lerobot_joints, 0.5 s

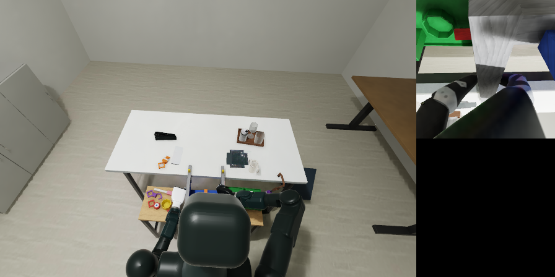R joints -74 -43 108 -7 -79 12 0, 440 -75 8, 61 8 -79, -8 100 4, 21, tips 7 77 187, 23 119 186, 7 87 132, -14 98 127, -34 112 121. L joints -8 4 -11 7 105 7 1, 455 184 -101, 55 -16 -82, 83 5 55, 14, tips 11 105 180, 1 129 193, 15 94 146, 37 102 140, 57 114 132. Camera -41 1 1134, 62 4 -78, 10 -99 2
{"right_j1.pos": -73.8, "right_j2.pos": -42.8, "right_j3.pos": 108.2, "right_j4.pos": -6.6, "right_j5.pos": -78.6, "right_j6.pos": 11.5, "right_j7.pos": -0.4, "right_grip.pos": 21, "right_thumb_x.pos": 6.9, "right_thumb_y.pos": 76.9, "right_thumb_z.pos": 186.9, "right_index_x.pos": 23.5, "right_index_y.pos": 118.6, "right_index_z.pos": 185.7, "right_middle_x.pos": 7.1, "right_middle_y.pos": 87.2, "right_middle_z.pos": 131.5, "right_ring_x.pos": -14.5, "right_ring_y.pos": 98.2, "right_ring_z.pos": 126.8, "right_little_x.pos": -33.7, "right_little_y.pos": 112.3, "right_little_z.pos": 121.1, "left_j1.pos": -7.6, "left_j2.pos": 4.2, "left_j3.pos": -11.4, "left_j4.pos": 6.8, "left_j5.pos": 104.8, "left_j6.pos": 6.9, "left_j7.pos": 1.1, "left_grip.pos": 14, "left_thumb_x.pos": 11.3, "left_thumb_y.pos": 105.0, "left_thumb_z.pos": 179.7, "left_index_x.pos": 1.5, "left_index_y.pos": 129.4, "left_index_z.pos": 193.5, "left_middle_x.pos": 15.2, "left_middle_y.pos": 93.6, "left_middle_z.pos": 145.7, "left_ring_x.pos": 37.0, "left_ring_y.pos": 102.3, "left_ring_z.pos": 139.8, "left_little_x.pos": 57.2, "left_little_y.pos": 113.7, "left_little_z.pos": 131.5}

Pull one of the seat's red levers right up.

{"right_j1.pos": -73.6, "right_j2.pos": -42.7, "right_j3.pos": 108.2, "right_j4.pos": -6.5, "right_j5.pos": -79.2, "right_j6.pos": 12.2, "right_j7.pos": 0.5, "right_grip.pos": 0, "right_thumb_x.pos": 6.9, "right_thumb_y.pos": 76.9, "right_thumb_z.pos": 186.9, "right_index_x.pos": 23.4, "right_index_y.pos": 118.2, "right_index_z.pos": 185.5, "right_middle_x.pos": 7.1, "right_middle_y.pos": 87.2, "right_middle_z.pos": 131.5, "right_ring_x.pos": -14.5, "right_ring_y.pos": 98.2, "right_ring_z.pos": 126.8, "right_little_x.pos": -33.7, "right_little_y.pos": 112.3, "right_little_z.pos": 121.1, "left_j1.pos": -9.8, "left_j2.pos": 5.3, "left_j3.pos": -10.8, "left_j4.pos": -6.3, "left_j5.pos": 104.4, "left_j6.pos": 2.8, "left_j7.pos": -13.1, "left_grip.pos": 9, "left_thumb_x.pos": 11.3, "left_thumb_y.pos": 104.8, "left_thumb_z.pos": 179.8, "left_index_x.pos": 1.5, "left_index_y.pos": 129.1, "left_index_z.pos": 193.4, "left_middle_x.pos": 15.2, "left_middle_y.pos": 93.6, "left_middle_z.pos": 145.7, "left_ring_x.pos": 37.0, "left_ring_y.pos": 102.3, "left_ring_z.pos": 139.8, "left_little_x.pos": 57.2, "left_little_y.pos": 113.7, "left_little_z.pos": 131.5}
